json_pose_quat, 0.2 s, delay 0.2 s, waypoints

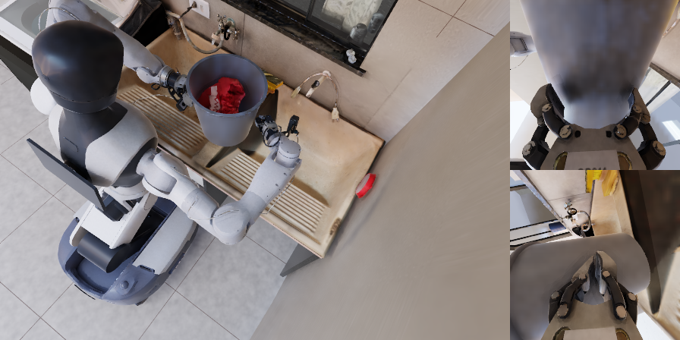R 431 -357 420, 57 77 -28, -27 -15 -95, 0. L 357 -123 452, 14 -99 -1, 99 14 -7, 120. Camera -228 -641 1353, 42 16 -89, 55 -83 11
{"right": {"position": [0.431, -0.357, 0.420], "rotation": [0.579, -0.743, 0.299, -0.150], "gripper": 0.000}, "left": {"position": [0.357, -0.123, 0.452], "rotation": [0.515, 0.448, 0.552, -0.479], "gripper": 0.120}}

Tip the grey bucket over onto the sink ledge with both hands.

{"right": {"position": [0.451, -0.296, 0.450], "rotation": [0.599, -0.750, 0.253, -0.122]}, "left": {"position": [0.366, -0.081, 0.482], "rotation": [0.492, 0.372, 0.600, -0.509], "gripper": 0.116}}
